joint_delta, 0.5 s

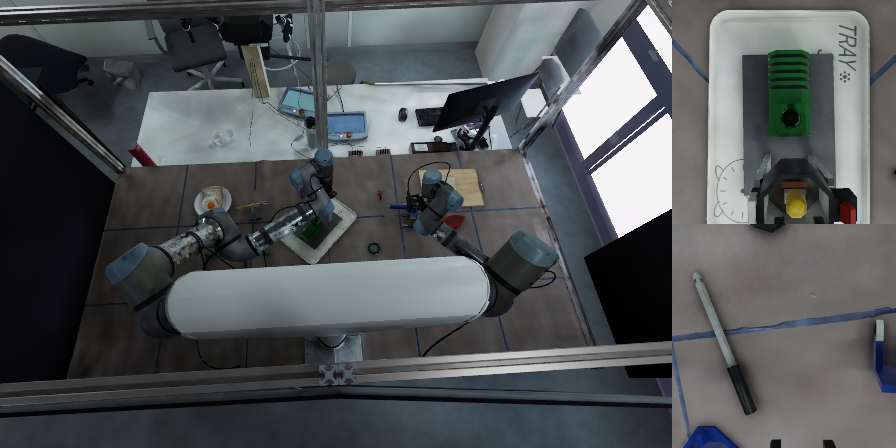R joints 59 -75 107 -115 132 304, 457 -479 174, -28 -9 -96, 95 -14 -26, 31. L joints -45 -160 -65 -79 -120 -193, 610 -1 233, -3 3 -100, 67 74 0, 21. Camera -192 -6 1651, 42 -3 -91, -7 -100 0

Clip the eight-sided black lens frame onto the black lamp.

R399548453640423158501 L500500500500500500499
